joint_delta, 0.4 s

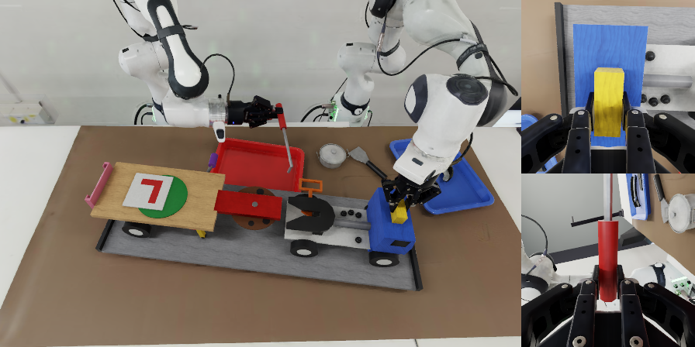R joints 24 -13 5 -147 103 110 -36, 326 25 254, -12 99 -11, -17 -13 -98, 20. L joints -12 12 -2 -91 2 114 -4, 666 311 245, 14 1 -99, -12 -99 -3, 28. Camera 1029 -78 907, -58 5 -81, 4 100 3

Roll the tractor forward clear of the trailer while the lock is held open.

R494513496515481505508480 L509480502467488536524472
